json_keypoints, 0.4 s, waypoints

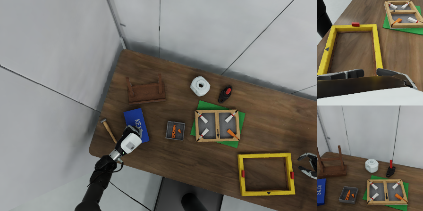R 378 -302 111, -18 73 -66, 97 24 1, 23, tips -54 131 169, -51 172 166, -38 120 98, -57 127 97, -78 130 93. L 330 501 54, 52 29 -80, 55 -84 5, 16, tips 59 134 170, 56 171 163, 42 123 105, 60 125 99, 80 126 100. Camera 303 350 1218, 14 4 -99, 27 -96 0
{"right": {"points": [399.8, -389.3, 189.7, 357.5, -306.8, 110.6, 399.1, -296.3, 110.9], "thumb": [-54.2, 130.6, 169.5], "index": [-50.5, 172.5, 166.3], "middle": [-38.5, 120.1, 98.3], "ring": [-56.6, 127.2, 96.9], "little": [-78.3, 130.2, 93.5]}, "left": {"points": [267.7, 466.0, 150.4, 340.0, 486.2, 55.1, 320.5, 516.1, 53.3], "thumb": [59.4, 134.3, 169.8], "index": [55.8, 170.7, 162.6], "middle": [42.3, 122.6, 105.4], "ring": [60.5, 124.8, 99.1], "little": [80.0, 126.3, 100.1]}}

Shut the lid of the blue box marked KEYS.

{"right": {"points": [399.8, -389.4, 189.5, 355.1, -307.4, 110.6, 401.4, -295.7, 110.9], "thumb": [-54.1, 131.0, 169.3], "index": [-50.5, 172.2, 166.2]}, "left": {"points": [257.0, 479.2, 135.1, 330.2, 495.4, 40.9, 319.3, 511.8, 37.3], "thumb": [59.5, 134.1, 169.9], "middle": [42.3, 122.6, 105.3]}}
